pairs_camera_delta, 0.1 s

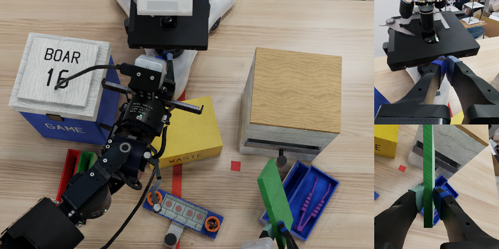R 136 155 710, 9 -71 70, 89 -26 -37, 9. L -33 -114 778, 28 -82 49, 96 28 -9, 0. Camera 903, 0 -33 -94

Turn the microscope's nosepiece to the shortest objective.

R: position x=+6 y=-1 z=+2 rotation rx=-0.7 ry=-0.9 rz=+6.7 grip=-9 | L: position x=+12 y=-35 z=+1 rotation rx=+2.5 ry=-0.3 rz=-4.1
